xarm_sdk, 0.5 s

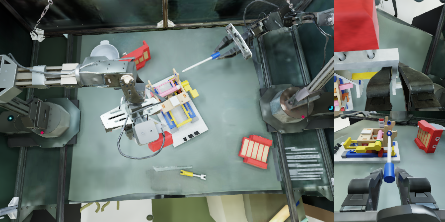R 212 -195 110, -38 86 -35, 92 40 -1, 18. L -111 119 254, -49 11 -87, -35 88 31, 8. Camera -204 20 861, 26 -1 -97, -6 -100 -1
right.set_servo_cartesian([212.4, -195.2, 110.5, -178.7, -69.3, 112.3])
right.set_gripper_position(245)
left.set_servo_cartesian([-110.8, 118.7, 254.2, 160.5, -23.2, -150.5])
left.set_gripper_position(105)

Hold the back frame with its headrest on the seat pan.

right.set_servo_cartesian([212.6, -195.0, 110.6, -178.5, -69.3, 112.1])
right.set_gripper_position(0)
left.set_servo_cartesian([-21.2, 69.2, 319.0, 158.2, -39.0, -144.7])
left.set_gripper_position(0)
